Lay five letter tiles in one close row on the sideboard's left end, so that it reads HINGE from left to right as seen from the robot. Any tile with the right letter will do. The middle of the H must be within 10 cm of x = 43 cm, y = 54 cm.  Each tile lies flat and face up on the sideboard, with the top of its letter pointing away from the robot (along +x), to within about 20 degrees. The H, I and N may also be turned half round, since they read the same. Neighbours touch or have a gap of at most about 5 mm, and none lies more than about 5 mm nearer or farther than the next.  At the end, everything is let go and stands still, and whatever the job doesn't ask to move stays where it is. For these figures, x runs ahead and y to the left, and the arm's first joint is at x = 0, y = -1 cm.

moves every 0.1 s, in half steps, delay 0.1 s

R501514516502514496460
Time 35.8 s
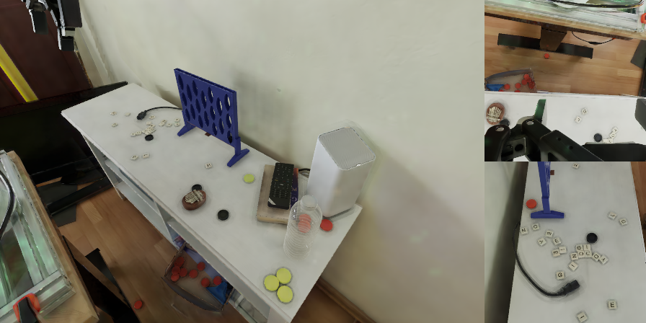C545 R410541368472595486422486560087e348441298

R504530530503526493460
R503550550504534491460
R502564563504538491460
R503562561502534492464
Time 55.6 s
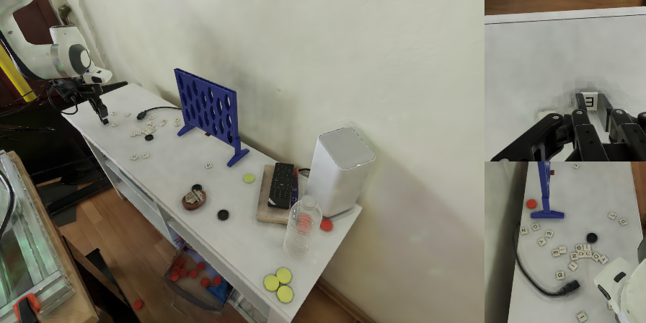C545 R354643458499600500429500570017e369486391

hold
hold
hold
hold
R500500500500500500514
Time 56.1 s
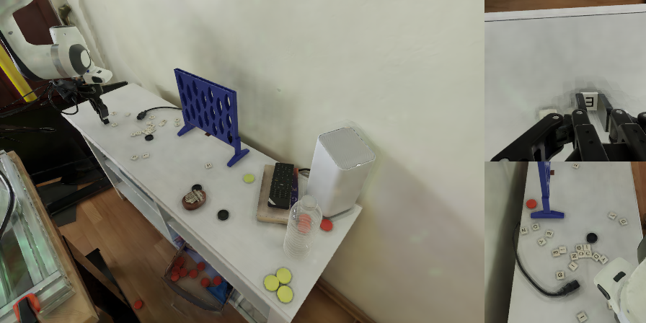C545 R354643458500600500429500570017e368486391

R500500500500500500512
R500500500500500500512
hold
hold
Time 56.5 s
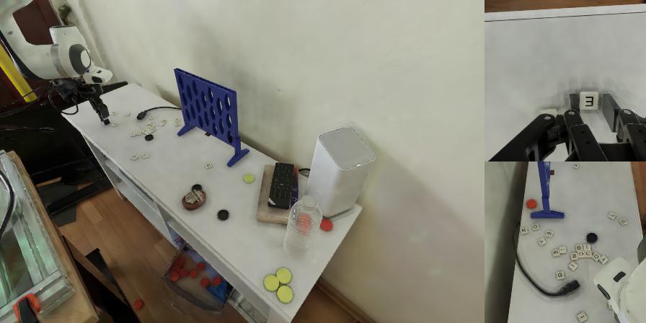C545 R354643458500600500429500570029e368486391

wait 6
R503478499
R504458500500498500500
R533434504500494500500
R561414506498490499500
R589422503496488500500
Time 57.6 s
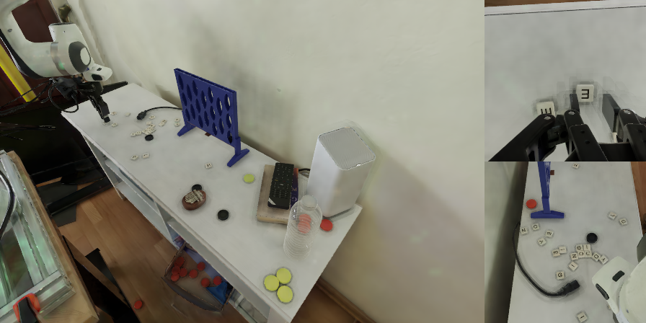C545 R357639461500600502428499570029e370484390

R603438497493486501500
R602456494493486501500
R568472487494488504500
R561482491494488504500
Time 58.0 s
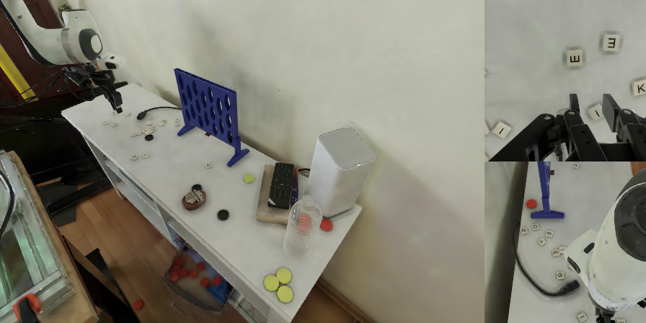C545 R373633463502600502426500567029e376480387

R563486498494488504500
R575486504494488504500
R559486505494490504500
R565492508494490504500
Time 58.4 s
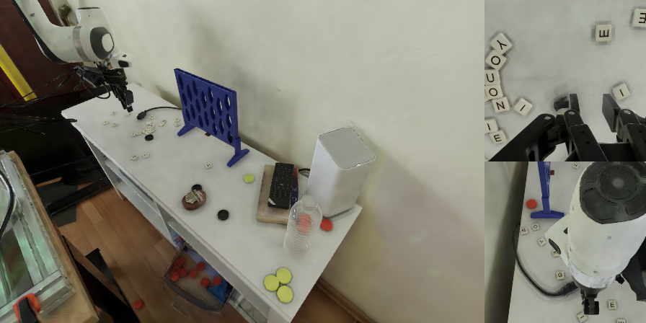C545 R383632464502600502424500565029e381480386

R567500508494488504500
R567506511494486504500
R563516511496486505500
R552522511496488505500
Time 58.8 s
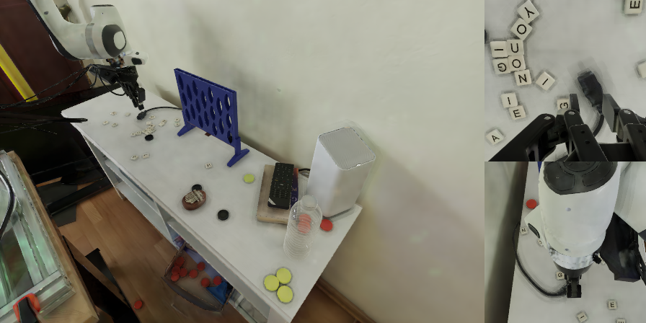C545 R394632465502600502421501562029e386482386

R540526509496488505500
R527524508496490505500
R517518506496492505500
R509516504496492505500
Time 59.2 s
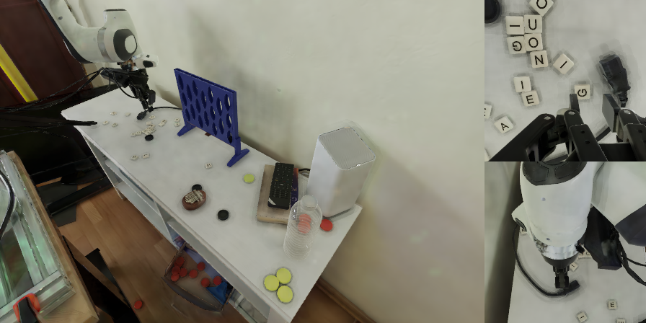C545 R400635466502600502420500559029e389485386

R504514502496492505500
R502516501496490505500
R500518500496490505500
R502520501496490505500
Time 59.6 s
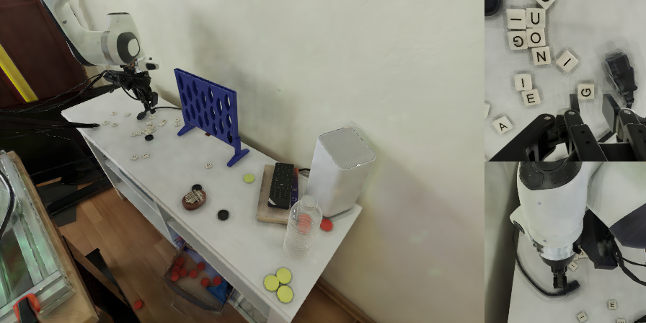C545 R401638466502600502418501557029e390488387

R502516501496492505500
R501510503496494505500
R501504503496494505500
R500500500496496505500
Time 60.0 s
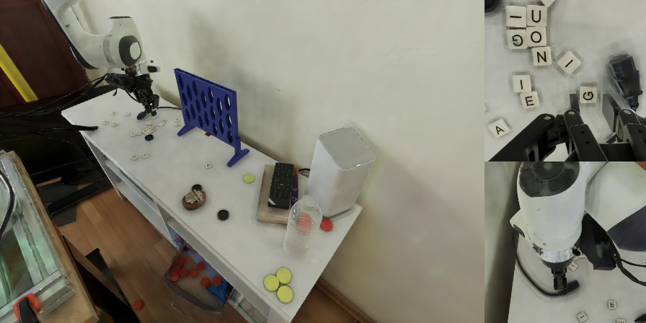C545 R401640466502600502417501556029e390490388

R500498500496496505500
R499498497496496505500
R498498499496496505500
hold
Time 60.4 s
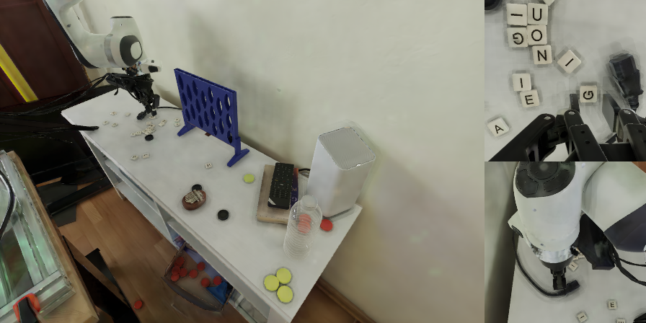C545 R401640466501600500417501555029e391490388

hold
hold
hold
hold
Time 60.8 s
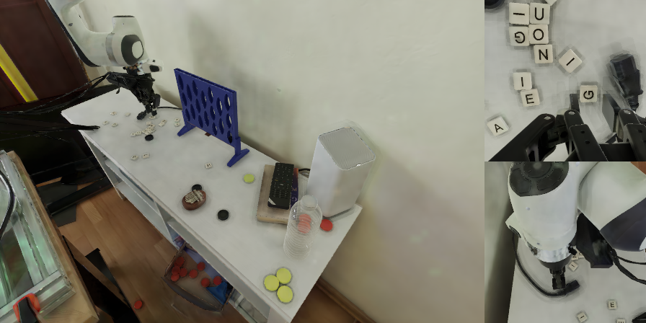C545 R401640466500600499416500554029e392490387

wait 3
R502504501
R504510502
R504512502
R504514502
R504514502
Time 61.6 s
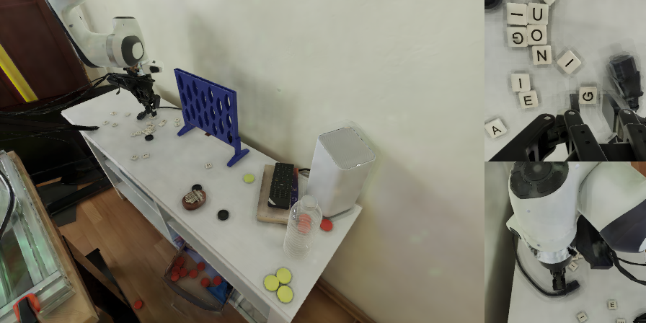C545 R401641466499600499416500554029e392491388

R504514502
R504512502
R504510502
R504508502
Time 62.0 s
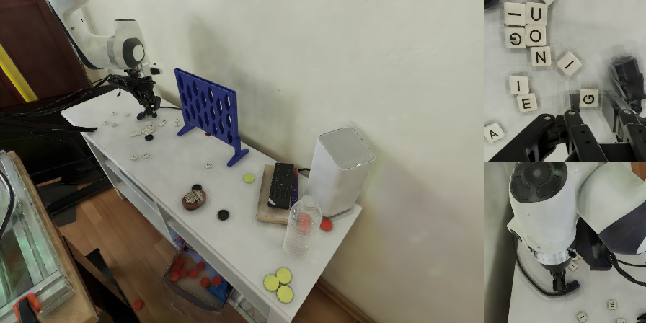C545 R401643466499600499416500554029e392493388

R504506502
R504506502
R505504503
R505504503
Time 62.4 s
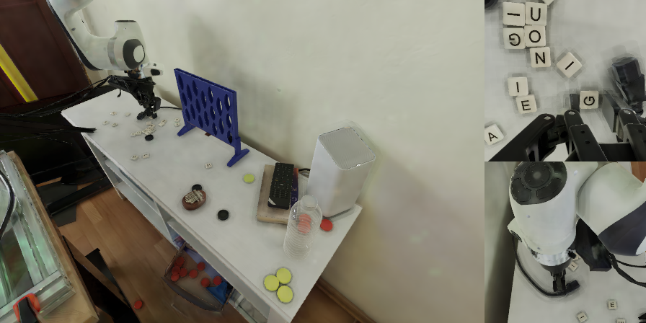C545 R401643466499600499416500555029e392493388

R505502503
R504502502
R504502502
hold
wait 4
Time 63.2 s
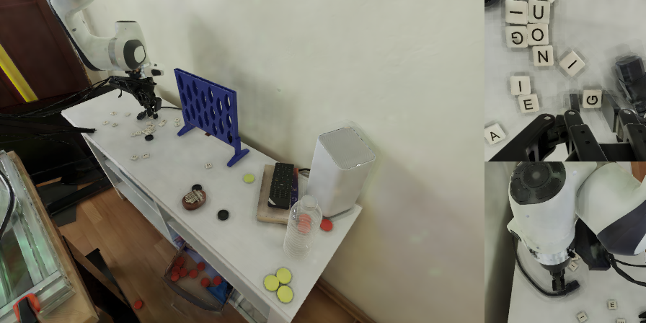C545 R401643466500600499416500554029e392493388

hold
hold
hold
hold
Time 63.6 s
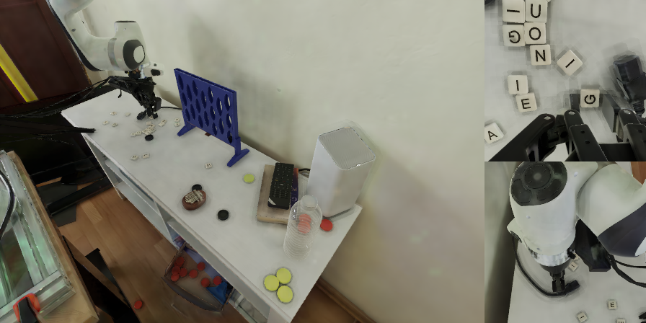C545 R401643467500600499416500554029e392493389

R501500498500498500471
R501498498500498500471
R501498498500498500475
R501498498500500500484
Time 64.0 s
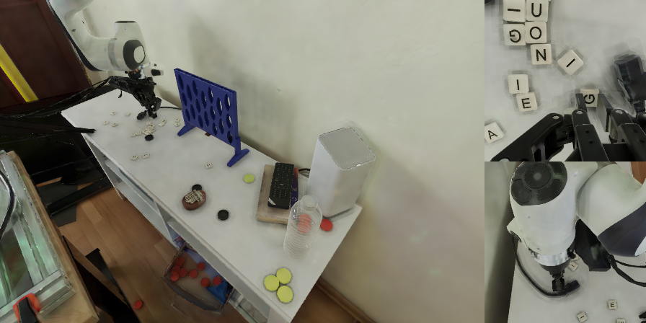C545 R401644467500600499416500554017e392494389

R501498498500500500484
R501498498500500500484
R498482499500494500490
R498466499500486500490
R488448497500472500490
R476432495500462500490
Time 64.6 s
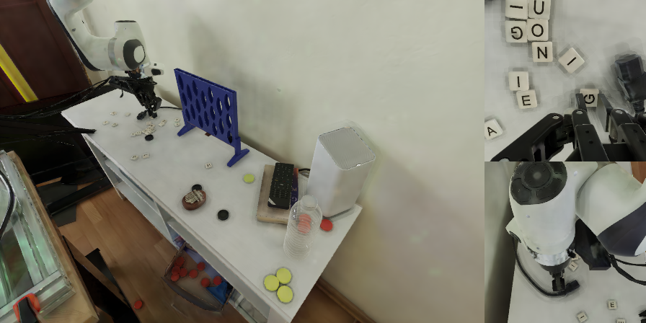C545 R401642468500600500413500549017e392492388

R449428486498454499490
R429430476496450498490
R413444469496448500490
R406458466494448499490
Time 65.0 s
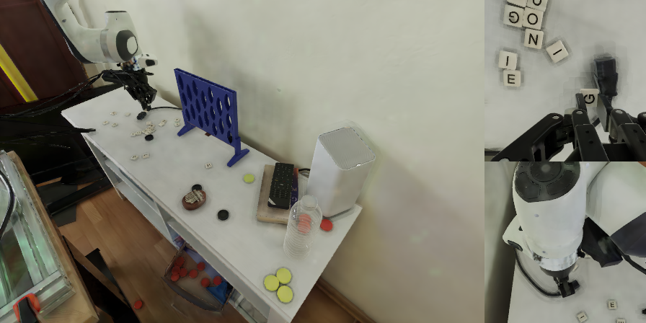C545 R393635469499600502404498528017e390487387

R432470467495462497490
R433478469495462496490
R429482472495460496490
R446482478497468497490
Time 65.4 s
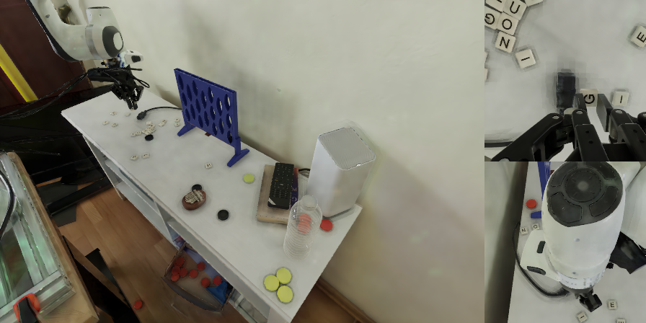C545 R381633467499600501400498508017e387484387

R437482480497464497490
R430482479497460497490
R447482482497468497490
R437482480499464497490
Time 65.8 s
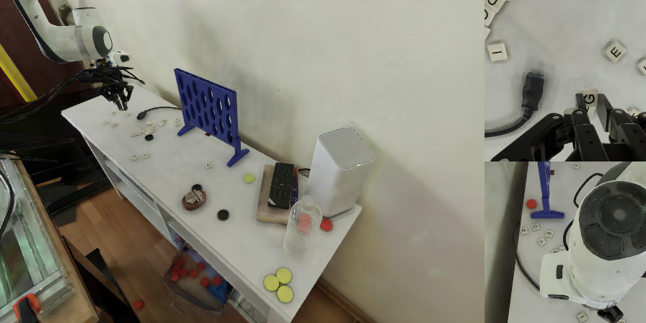C545 R370633466498600500400498491017e383484387

R431482482500460496490
R423484480500452496490
R419488480500450496490
R426494484499448497490
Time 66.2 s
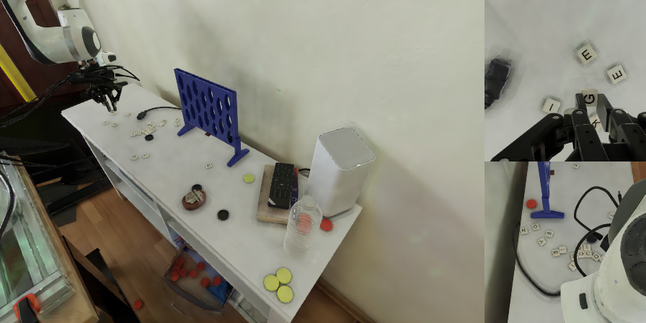C545 R359634464499600500404499471017e380484388

R435500483499448497490
R453510487499448497490
R466522489499448497490
R481520493499462497490
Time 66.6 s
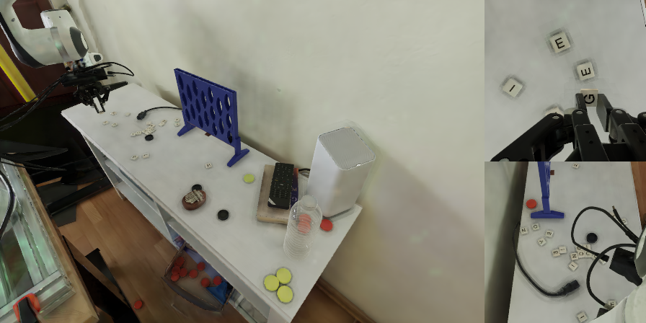C545 R350634463499600500415499447017e377484389

R490524498499462497490
R496526505501460498490
R498520508501468498490
R498520510503480499490
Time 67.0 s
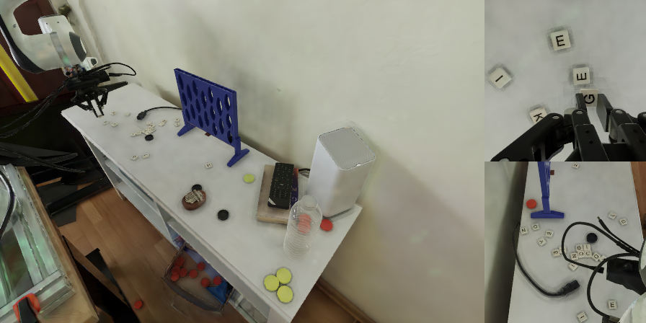C545 R349638461500600499426499433017e377486390

R498518510503488499490
R498514510503494499490
R499514511
R499514511
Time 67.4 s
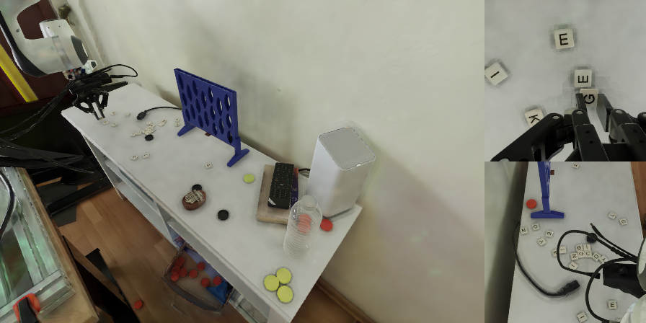C545 R349640461500600499428499430017e377488391

R500512513
R501512512
R501512512
R501510512
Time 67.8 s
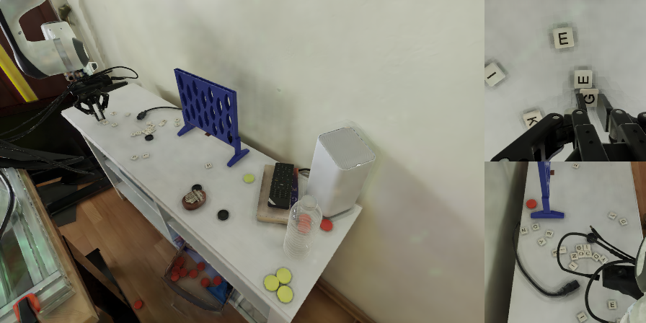C545 R348642461499600498428498430017e377490392

R501508512
R501506512
R502506510
R502506510
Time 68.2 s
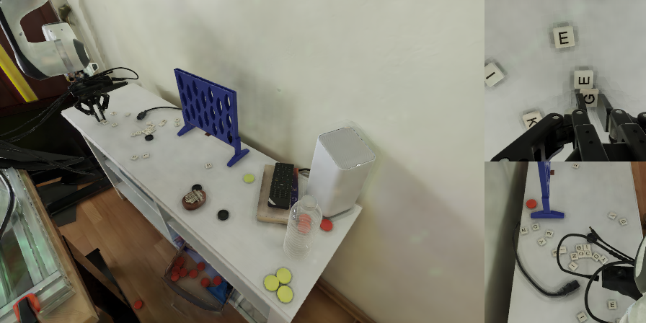C545 R348642461499600499429499430017e377490392

R503506508
R501504507
R500500504
hold
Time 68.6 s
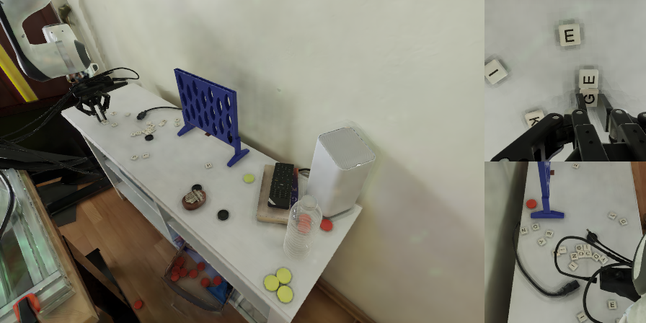C545 R349644462500600500430500429017e377491392

hold
hold
hold
hold
